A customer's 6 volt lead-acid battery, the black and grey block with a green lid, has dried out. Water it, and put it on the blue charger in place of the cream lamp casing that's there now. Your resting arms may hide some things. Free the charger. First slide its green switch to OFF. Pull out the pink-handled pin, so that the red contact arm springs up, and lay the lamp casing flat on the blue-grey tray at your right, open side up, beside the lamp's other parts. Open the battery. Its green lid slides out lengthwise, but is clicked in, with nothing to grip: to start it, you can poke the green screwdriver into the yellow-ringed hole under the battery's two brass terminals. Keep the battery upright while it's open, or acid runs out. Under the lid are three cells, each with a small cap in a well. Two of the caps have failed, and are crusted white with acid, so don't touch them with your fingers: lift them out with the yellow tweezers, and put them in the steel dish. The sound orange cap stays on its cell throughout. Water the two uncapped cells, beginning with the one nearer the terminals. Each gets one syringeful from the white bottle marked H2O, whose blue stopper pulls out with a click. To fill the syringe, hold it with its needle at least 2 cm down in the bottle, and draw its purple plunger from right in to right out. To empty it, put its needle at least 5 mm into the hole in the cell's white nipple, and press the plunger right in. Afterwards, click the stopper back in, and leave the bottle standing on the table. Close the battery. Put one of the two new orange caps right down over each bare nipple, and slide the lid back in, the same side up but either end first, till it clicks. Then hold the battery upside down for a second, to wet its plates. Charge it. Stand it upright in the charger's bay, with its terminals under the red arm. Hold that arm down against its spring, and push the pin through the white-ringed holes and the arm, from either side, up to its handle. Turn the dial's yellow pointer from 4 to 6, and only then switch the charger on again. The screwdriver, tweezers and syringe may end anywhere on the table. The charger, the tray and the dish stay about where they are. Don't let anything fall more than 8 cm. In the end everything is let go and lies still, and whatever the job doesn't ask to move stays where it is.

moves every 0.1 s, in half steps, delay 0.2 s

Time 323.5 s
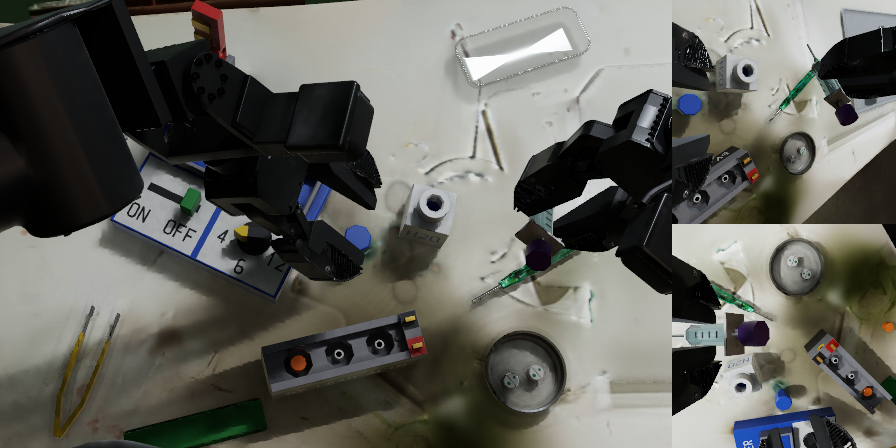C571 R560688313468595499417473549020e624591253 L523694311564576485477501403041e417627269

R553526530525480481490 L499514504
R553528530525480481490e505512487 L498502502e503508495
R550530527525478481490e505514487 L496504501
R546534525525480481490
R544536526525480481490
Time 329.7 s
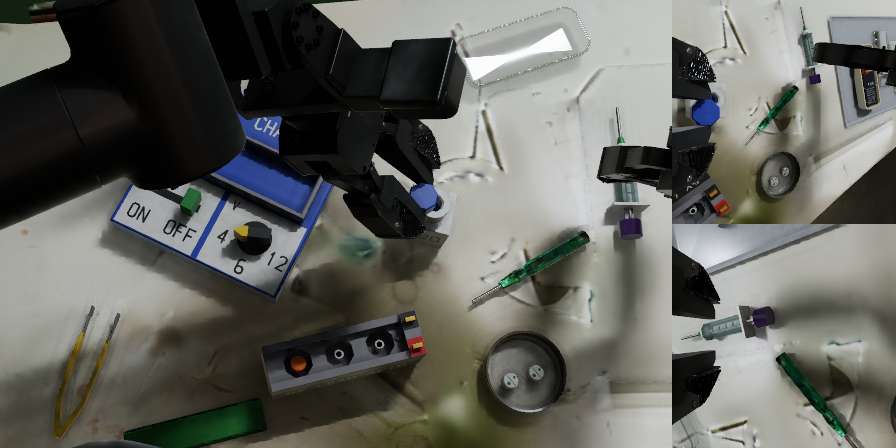C571 R586701327494595530402488517029e626593249 L535689317560578485475500403023e432625276

R495480495489512508500 L518512507
R497482496493510506500 L513512505
R496488499496506503500 L507508507
R496488499497506505500 L503504504
R493486497493506506500
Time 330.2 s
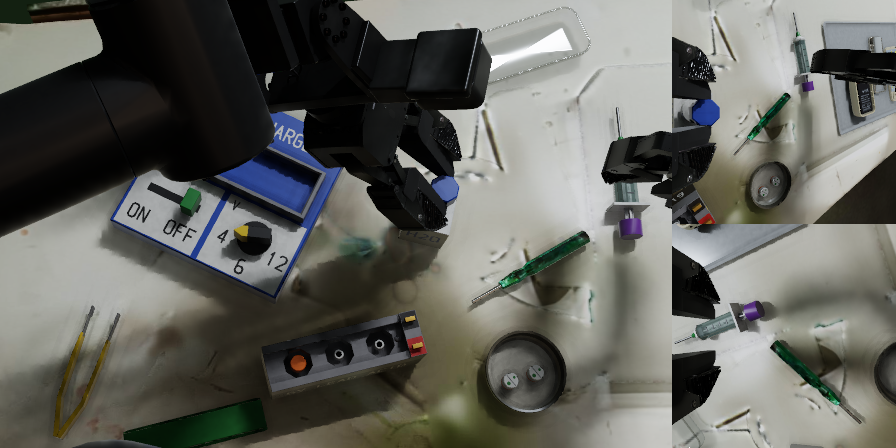C571 R585698325490597522406484529029e626592249 L540690319561578485476499403023e437625277

R497484496493508506500
R498484498495508505500
R498490500
R499492504
R499494504
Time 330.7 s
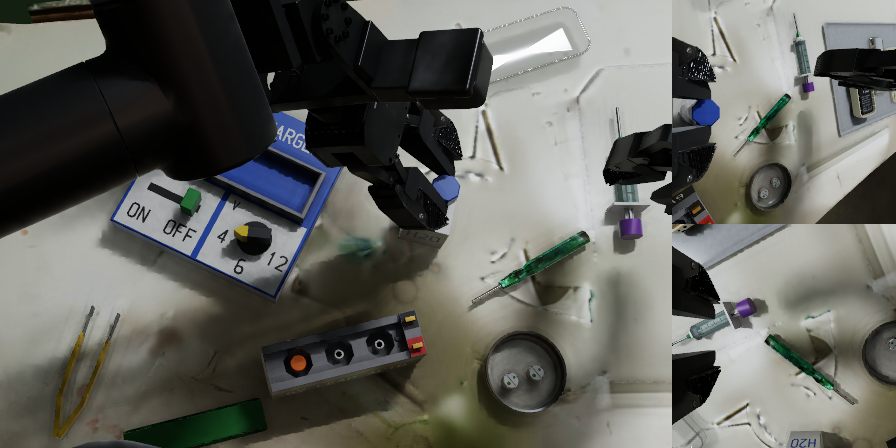C571 R584695323487598517408482535029e626592249 L540691319560578485477500403023e437625277

R499494504
R498496502
R496496503
R496494503
R496494503
R498496502
R499496504
R499494504
R499494504
R496496503
R496496503
R496496503
R498496502
R496496503
R498496502
R498496502
R498496502
R498496502
R498496502
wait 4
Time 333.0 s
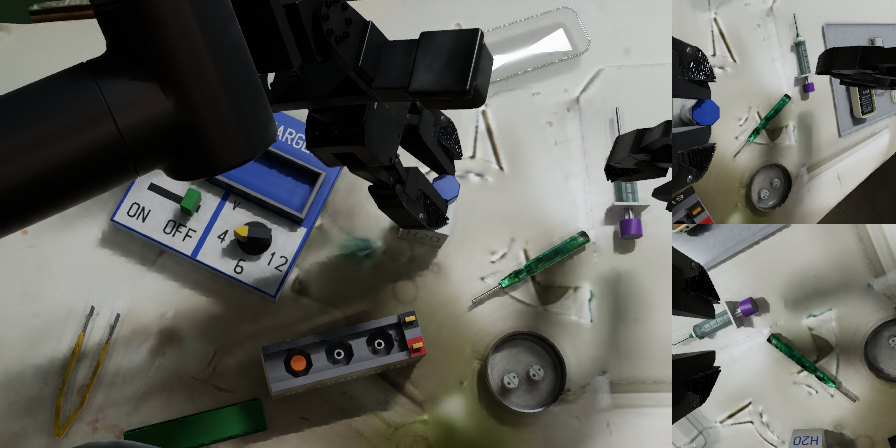C571 R584695323487598517408481535029e626592249 L540691319560578485477500403024e437625277

L500506500500498500490
L500512498
L499514496
L500514498
L500514500
L500512498
L500512498
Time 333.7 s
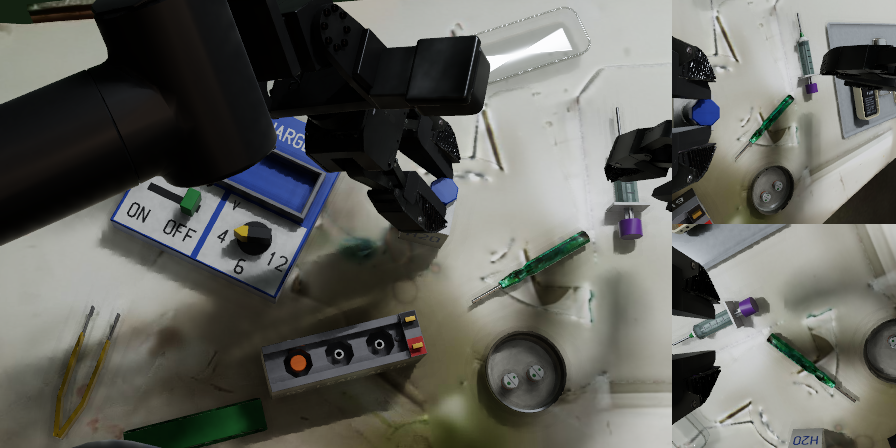C571 R584695323487598517408481535029e626592249 L540693319561578486477500403024e438626276

L500514498
L500514498
L500514498
L500516498
L500516498e501494504
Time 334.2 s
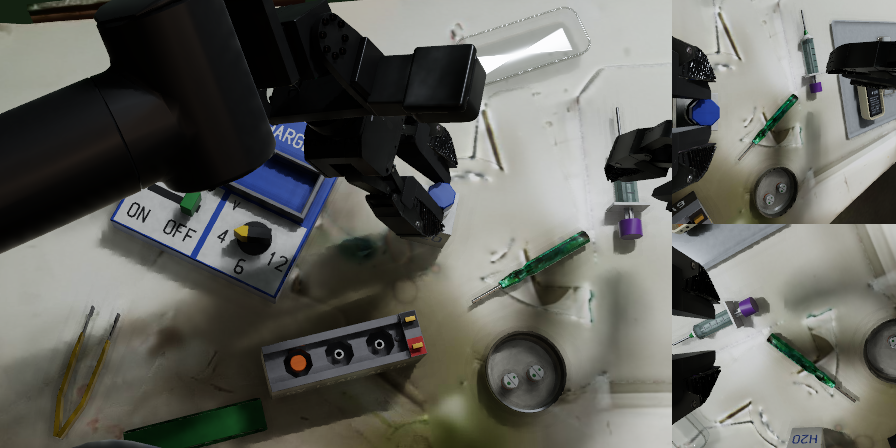C571 R584695323487598517408481535029e626592249 L540696319561578486477500403024e438627276

L500510498e499494504
L495506497
L495504497
L495504497
L495506497
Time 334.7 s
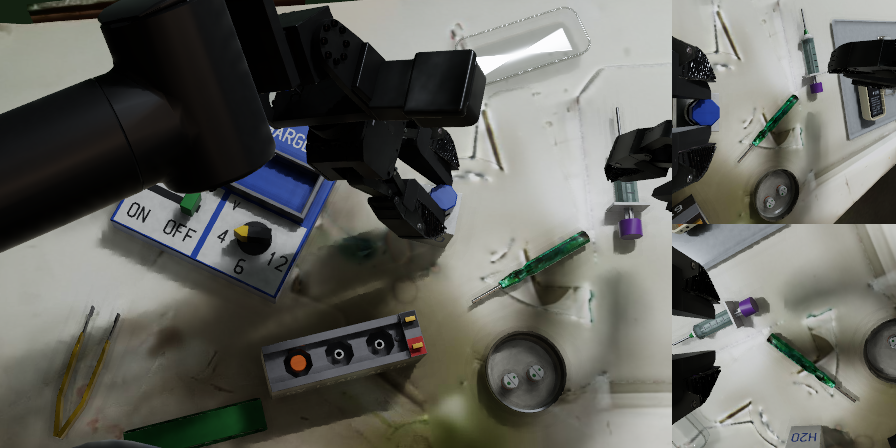C571 R584695323487598517408481535030e626592249 L541697319561578486477500403023e439626276

L496506499
L496504499
L495504497
L495506497498500502514
L496506499498500502514
L496504499498500500512
L498498500500500500505
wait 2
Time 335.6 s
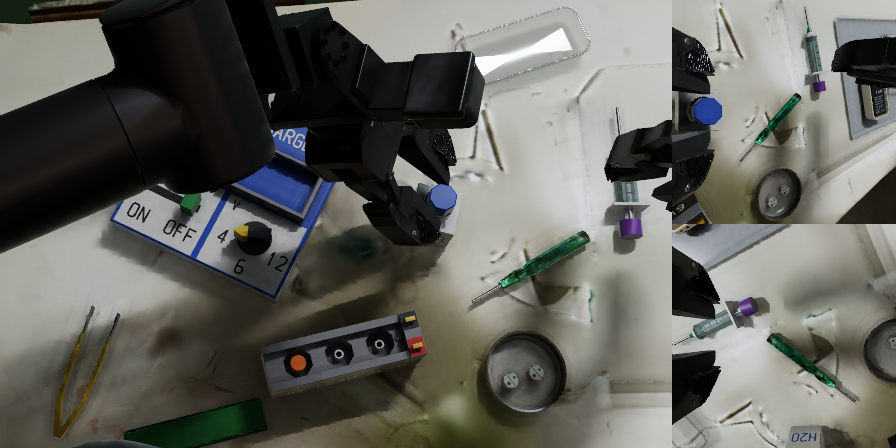C571 R584695323487598517408481535029e626592249 L540698319561578486477500403035e439626276

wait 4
L498476500
L498454498502502502500
L482450491511514504500
L466462482518524509500
R495498495493506506500 L447482480521528512500
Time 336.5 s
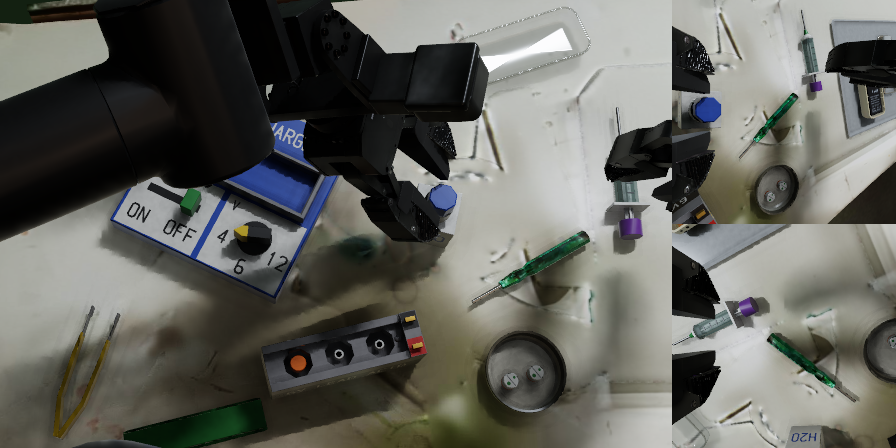C571 R584695323487598517408481535029e626592249 L539693318559579486475501403036e436624277

R490498492488512511500 L444488475521530512500
R490498490482518514500 L438496474521530514500
R487498486479520517500 L439498471521530514500
R487500484477522517500 L439502471521530512500
R488502482475524517500 L439504471523530512500
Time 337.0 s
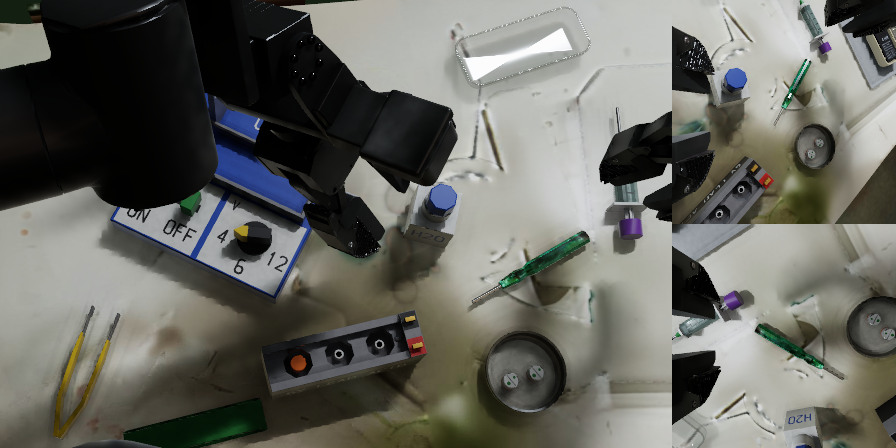C571 R581693321479597509414477546029e626592250 L526688313547587488452514414036e424617278

R490504480475524517500 L437506472521530514500
R490504480475522515500 L439506471521532514500
R487504478475522515500 L440506473521530514500
R487504478477522517500 L437508472521530514500
R489506478475524517530 L439508470521530512500
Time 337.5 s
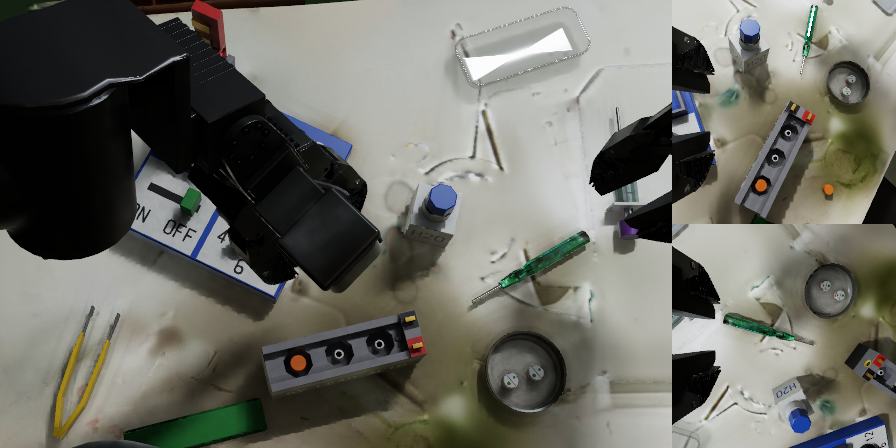C571 R577692317463593494430476567030e624594253 L511689307535594495429523433036e413610277

R487506478475524517530 L437510472521530512500
R487506478475522517524 L437512472521530514500
R487504476475522515510 L439512471521530514500
R487504476475522515500 L439512470519530514500
R485504478475524517500 L439512470519530514500
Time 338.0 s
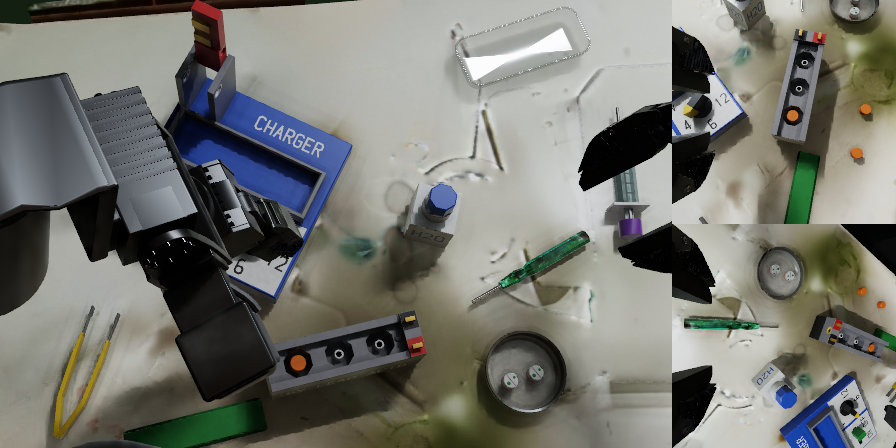C571 R572691313445582485450482584058e623597254 L496691301524597506412525460036e402604272

R489508478475524517500 L439514471521530512500e458492466
R487508476475522515500 L439516470521530512500e458496462
R489506478478518513500 L438520468519528513500
R490506482482516512500 L440520467519528514500
R497506486489508506500 L441520471519530514500
